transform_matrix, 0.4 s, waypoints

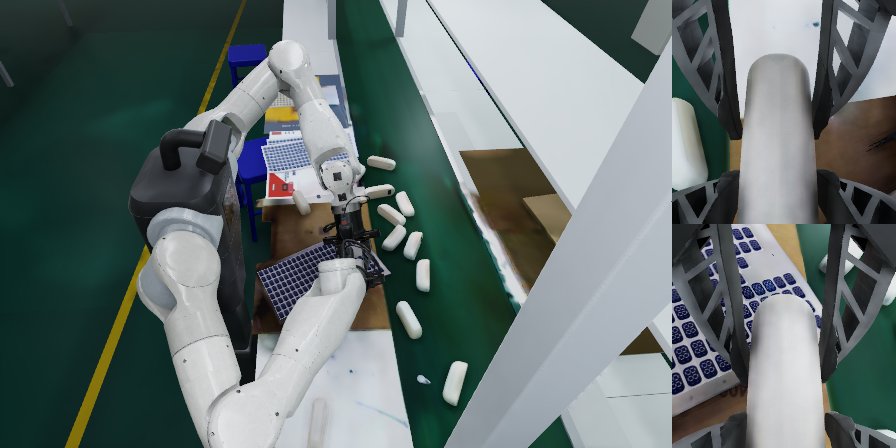R 348 -40 129, 24 61 -76, 97 -10 23, 37. L 352 2 130, 12 -59 -80, -97 10 -23, 34. Camera 245 -683 995, 5 70 -71, 100 -7 0
right matrix: -0.064 0.969 0.238 0.348 0.788 -0.097 0.609 -0.040 0.613 0.227 -0.757 0.129; gripper: 0.037
left matrix: -0.213 -0.969 0.124 0.352 -0.800 0.100 -0.591 0.002 0.560 -0.225 -0.797 0.130; gripper: 0.034

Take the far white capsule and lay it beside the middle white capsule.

right matrix: -0.064 0.969 0.237 0.348 0.789 -0.096 0.606 -0.040 0.611 0.226 -0.759 0.128; gripper: 0.023
left matrix: -0.213 -0.969 0.123 0.352 -0.797 0.100 -0.595 0.002 0.565 -0.225 -0.794 0.130; gripper: 0.028
